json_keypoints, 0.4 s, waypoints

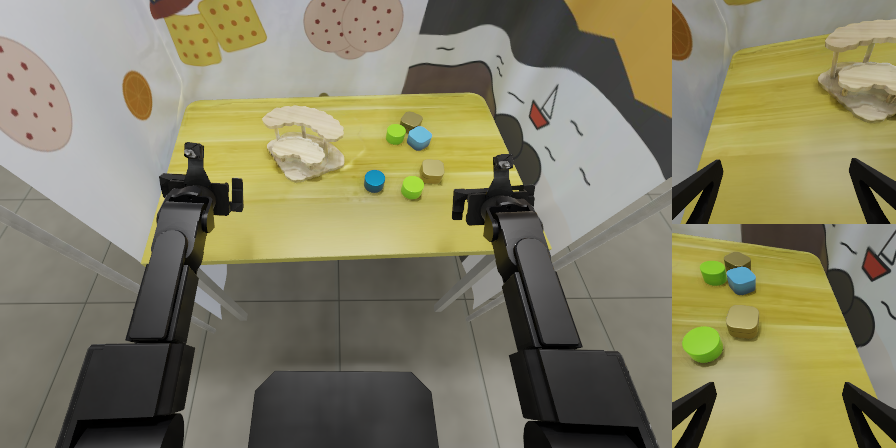R 605 -291 146, 84 -13 -53, -5 -98 17, 99. L 614 288 170, 86 12 -49, 5 -99 -16, 99. Base. Camera 219 22 668, 50 0 -86, 1 -100 0
{"right": {"points": [504.3, -275.0, 210.4, 607.4, -232.4, 136.4, 601.7, -349.5, 156.6]}, "left": {"points": [510.4, 273.8, 228.9, 616.5, 229.7, 160.1, 611.1, 347.0, 179.4]}, "base": [0.0, 0.0, 0.000]}

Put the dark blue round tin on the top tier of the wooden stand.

{"right": {"points": [504.2, -275.0, 210.4, 607.3, -232.4, 136.3, 601.6, -349.5, 156.5]}, "left": {"points": [510.4, 273.9, 228.6, 616.5, 229.8, 159.8, 611.1, 347.0, 179.1]}, "base": [18.2, 7.5, 0.000]}
